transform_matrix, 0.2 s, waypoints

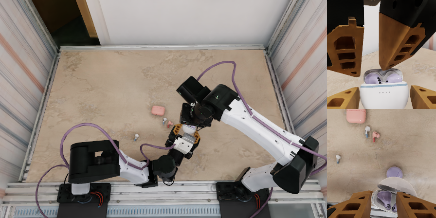R 211 -95 211, 25 20 -95, -8 -97 -23, 23. L 186 -92 181, 89 -45 4, -44 -88 -16, 49. Camera -167 -7 962, 49 0 -87, -1 -100 -1
right matrix: 0.965 -0.079 0.252 0.211 -0.132 -0.971 0.200 -0.095 0.229 -0.226 -0.947 0.211; gripper: 0.023
left matrix: -0.105 -0.442 0.891 0.186 -0.122 -0.883 -0.453 -0.092 0.987 -0.156 0.039 0.181; gripper: 0.049

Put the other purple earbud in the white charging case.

right matrix: 0.961 -0.087 0.262 0.216 -0.143 -0.968 0.205 -0.099 0.236 -0.234 -0.943 0.257
left matrix: -0.104 -0.438 0.893 0.186 -0.117 -0.886 -0.448 -0.092 0.988 -0.151 0.041 0.181; gripper: 0.006
